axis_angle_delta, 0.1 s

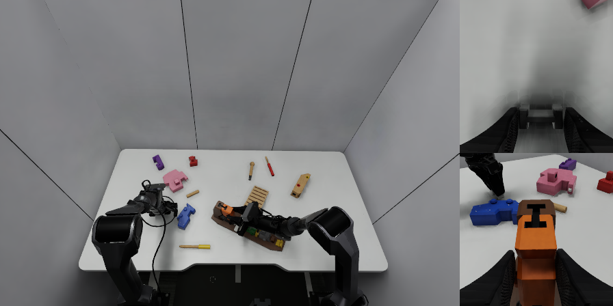R 315 30 84, 42 86 -30, 90 -44 0, 30. L 349 325 25, 26 4 -97, 14 -99 0, 35. Camera -101 59 970, 63 -2 -77, 0 -100 2

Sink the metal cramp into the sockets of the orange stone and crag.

right rotation: -0.49 -0.37 0.79 0.1; gripper: 0.0
left position: 0.0 0.0 1.2; rotation: -0.17 -0.22 -0.96 0.3; gripper: 0.0
